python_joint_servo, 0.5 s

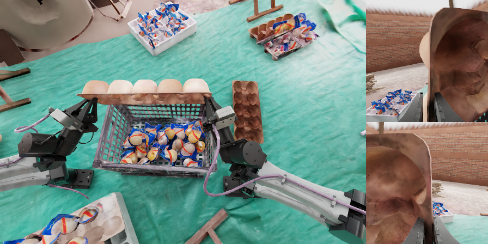R joints 60 49 25 45 34 -21, 226 -193 378, 87 38 31, 36 -92 13, 8. L joints -59 53 22 55 -23 18, 217 167 370, 77 -52 37, -51 -85 -14, 10. Camera -21 -138 788, 38 4 -92, 5 -100 -2
right.servo_j([1.052, 0.850, 0.444, 0.793, 0.600, -0.359])
right.gripper.move(0.008)
left.servo_j([-1.023, 0.931, 0.383, 0.961, -0.399, 0.319])
left.gripper.move(0.010)

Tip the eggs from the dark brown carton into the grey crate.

right.servo_j([0.812, 1.042, 0.903, 0.062, 0.440, 0.075])
right.gripper.move(0.006)
left.servo_j([-0.694, 1.027, 0.788, 0.257, -0.109, -0.068])
left.gripper.move(0.006)
